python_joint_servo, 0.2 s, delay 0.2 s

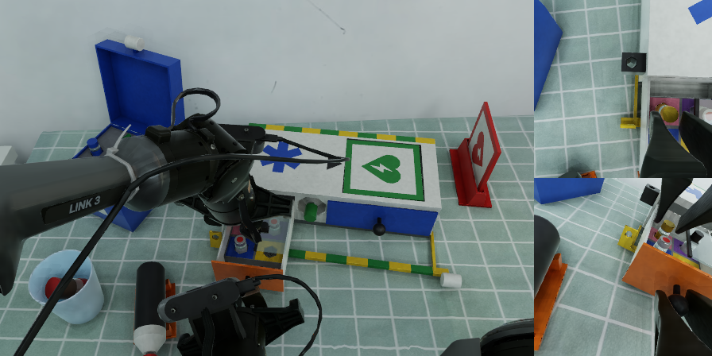R joints 78 129 -73 -80 60 111, 278 73 41, 89 -1 -46, 15 -94 30, 18. L joints -34 112 -74 16 39 -39, 379 80 65, 38 -5 -92, -16 -99 -2, 22. Camera 10 22 557, 66 3 -75, 0 -100 -4
right.servo_j([1.356, 2.249, -1.267, -1.393, 1.045, 1.929])
right.gripper.move(0.018)
left.servo_j([-0.591, 1.952, -1.295, 0.281, 0.684, -0.674])
left.gripper.move(0.022)

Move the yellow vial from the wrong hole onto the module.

right.gripper.move(0.000)
left.servo_j([-0.592, 1.940, -1.298, 0.285, 0.670, -0.674])
